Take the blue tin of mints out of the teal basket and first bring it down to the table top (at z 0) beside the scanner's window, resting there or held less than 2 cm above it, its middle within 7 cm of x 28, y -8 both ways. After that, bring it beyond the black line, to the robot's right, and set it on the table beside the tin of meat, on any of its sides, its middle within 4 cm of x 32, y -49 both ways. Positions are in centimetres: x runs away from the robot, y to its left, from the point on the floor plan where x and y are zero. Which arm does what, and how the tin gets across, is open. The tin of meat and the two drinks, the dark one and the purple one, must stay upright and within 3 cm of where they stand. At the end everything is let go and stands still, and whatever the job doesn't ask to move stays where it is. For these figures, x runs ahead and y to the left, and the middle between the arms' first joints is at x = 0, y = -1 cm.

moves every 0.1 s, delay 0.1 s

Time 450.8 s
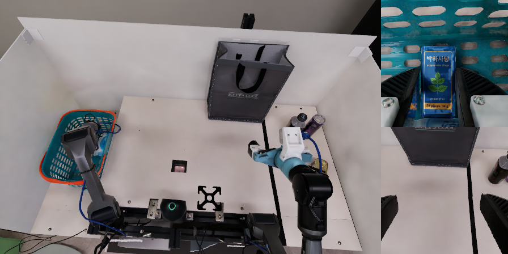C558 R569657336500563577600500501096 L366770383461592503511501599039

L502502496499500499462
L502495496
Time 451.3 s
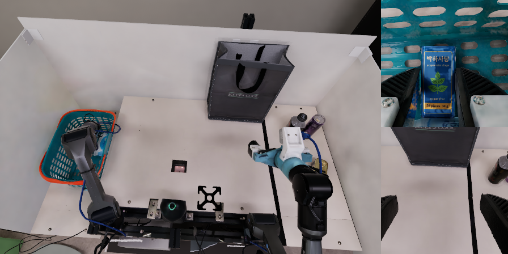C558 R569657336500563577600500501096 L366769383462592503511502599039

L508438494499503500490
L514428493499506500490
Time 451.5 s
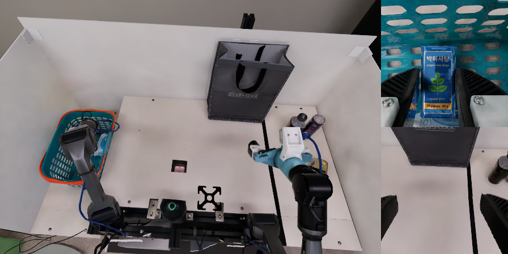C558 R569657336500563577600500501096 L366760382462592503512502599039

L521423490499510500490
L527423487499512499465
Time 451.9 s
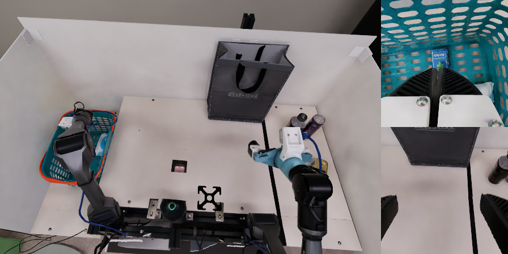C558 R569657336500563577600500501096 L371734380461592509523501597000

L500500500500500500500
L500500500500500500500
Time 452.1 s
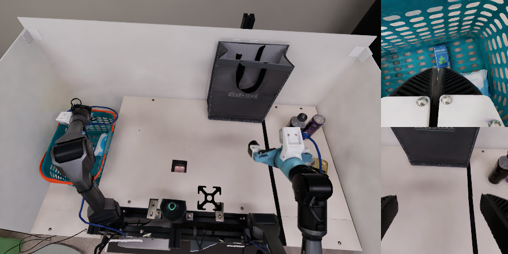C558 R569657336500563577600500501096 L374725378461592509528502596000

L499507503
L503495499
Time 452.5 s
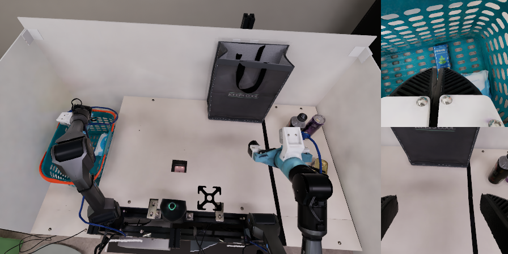C558 R569657336500563577600500501096 L373729379461592509526501597000

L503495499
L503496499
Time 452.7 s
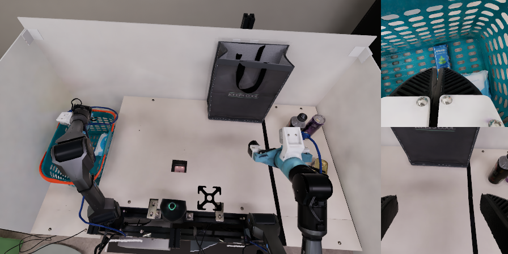C558 R569657336500563577600500501096 L373729379461592509526501597000

L503495499
L502503500500499500540
L501510501500497500540
L498528503499493499540
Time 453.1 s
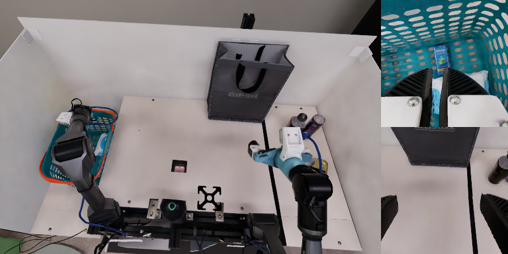C558 R569657336500563577600500501096 L373729379461592509525501597030

L496544504499489499540
L492557506499489499527
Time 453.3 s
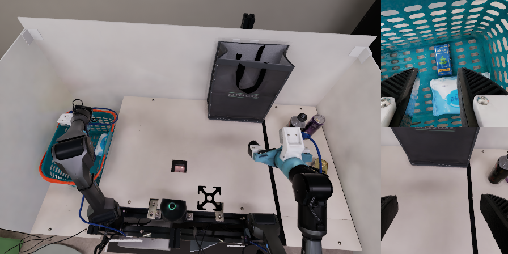C558 R569657336500563577600500501096 L372734379461592506521502598050

L489561507500489500513
L488557507501493500500
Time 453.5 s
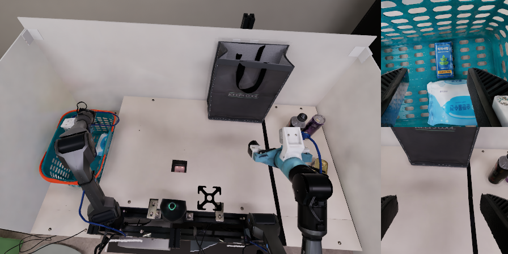C558 R569657336500563577600500501096 L371747380462592501513504599069

L487552505502494501500
L489543504502497501500
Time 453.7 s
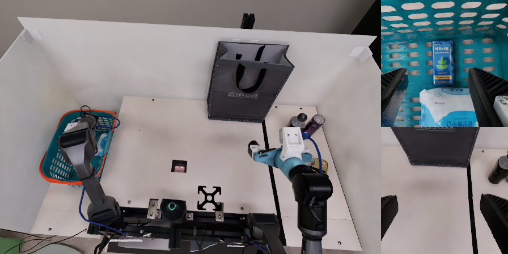C558 R569657336500563577600500501096 L370754380462592500510504599070

L491535504
L494525504
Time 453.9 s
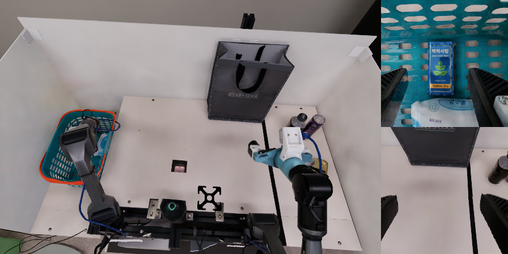C558 R569657336500563577600500501096 L368762380462592500509503600070

L496518503
L497512503
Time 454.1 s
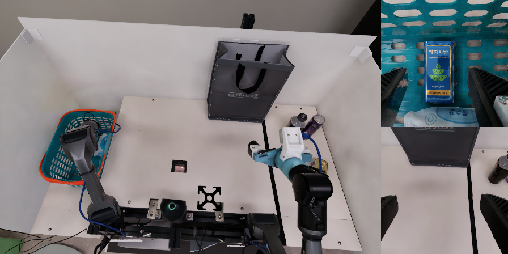C558 R569657336500563577600500501096 L368766380462592501509503600070

L497510503
L498505503501500500493
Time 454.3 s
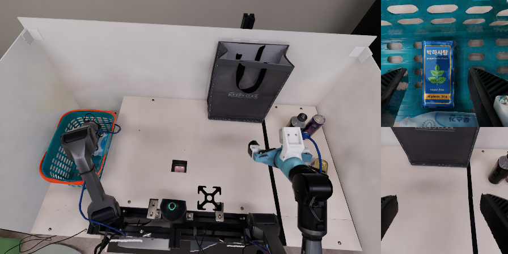C558 R569657336500563577600500501096 L367769381461592501509502600070

L499502502500500500493
L499499502500500500495
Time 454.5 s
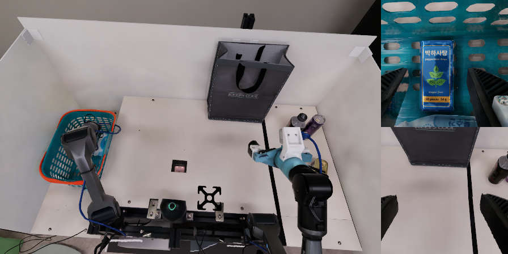C558 R569657336500563577600500501096 L367770381461592501509502600064

hold
hold
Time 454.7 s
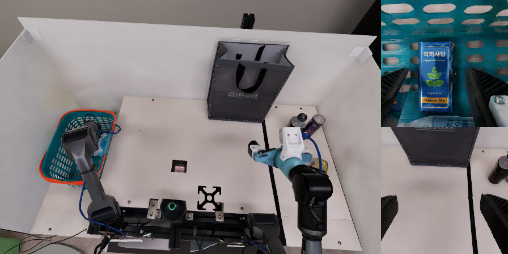C558 R569657336500563577600500501096 L367769381461592502509502600063

hold
L501500499500500500460
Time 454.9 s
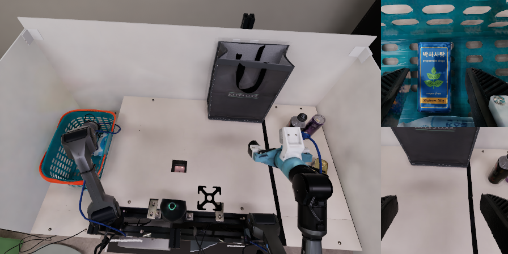C558 R569657336500563577600500501096 L367769382461592502509502600063

L501500499500500500460
L501500499500499500460
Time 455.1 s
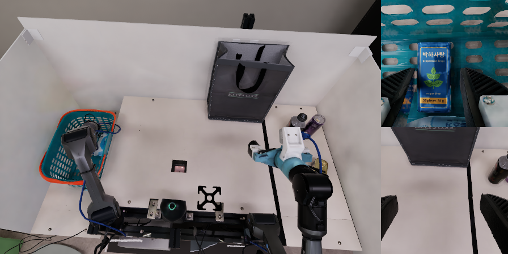C558 R569657336500563577600500501096 L367769382461592502509502600045

L501500499500500500462
L501500499500500500462
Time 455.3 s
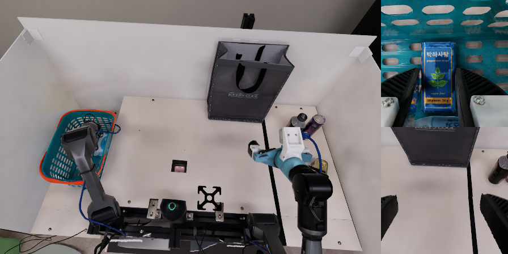C558 R569657336500563577600500501096 L367769381461592502509502600039

L501500499500500500462
L501493499
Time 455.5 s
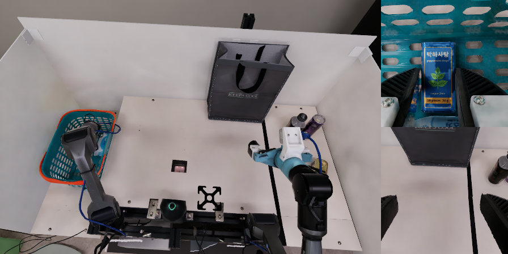C558 R569657336500563577600500501096 L367769381461592502509502600039

L501485499
L501470499
L501455498
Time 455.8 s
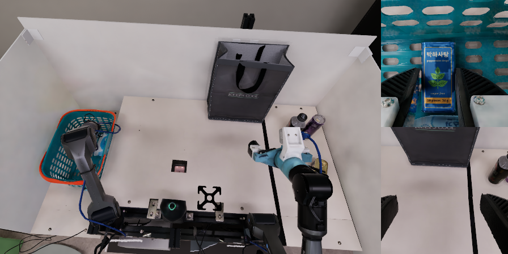C558 R569657336500563577600500501096 L367768382461592502509502600039

L507438496500503500490
L513428494500506500490
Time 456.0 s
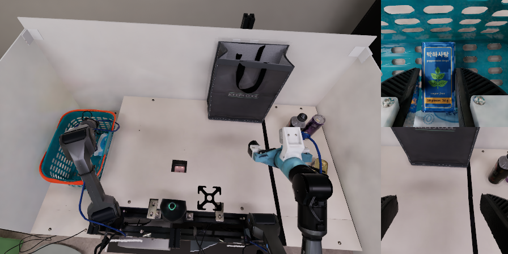C558 R569657336500563577600500501096 L367761381461592502509502600039

L521423491500510500490
L526423488499512500490
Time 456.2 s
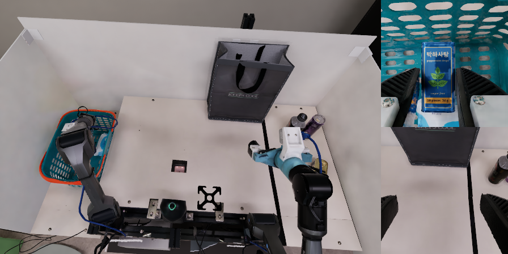C558 R569657336500563577600500501096 L367749381461592504512501599039

L530424488499514499490
L531425487499514499490
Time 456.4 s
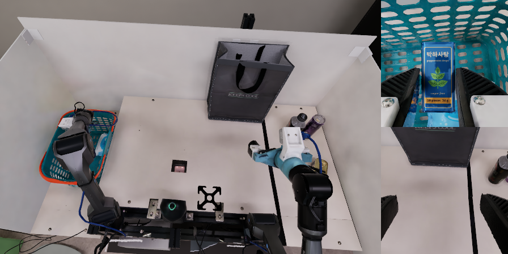C558 R569657336500563577600500501096 L371736379461592507519501598039

L533431488499515499490
L534435489499515499490
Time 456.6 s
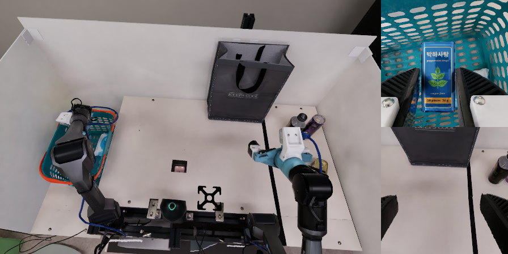C558 R569657336500563577600500501096 L375725377462592509526501597039

L533447492500515500490
L532457494500515500490
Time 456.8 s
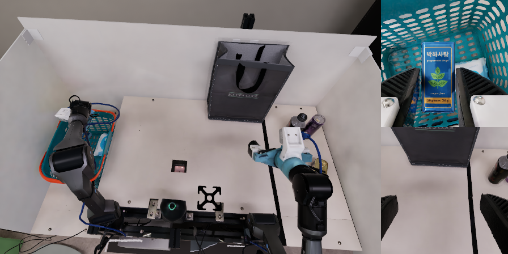C558 R569657336500563577600500501096 L380715375463592510534503594039

L526472497501512500490
L520482498501509499490
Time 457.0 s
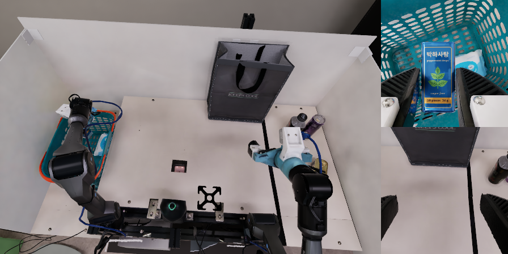C558 R569657336500563577600500501096 L385708374464592514542503591039

L513489499501505499490
L508494499
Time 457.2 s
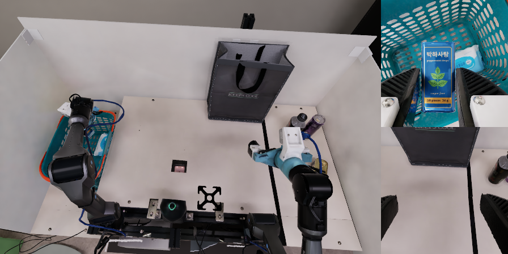C558 R569657336500563577600500501096 L387706374465592515544503590039

L505496499
L504496500
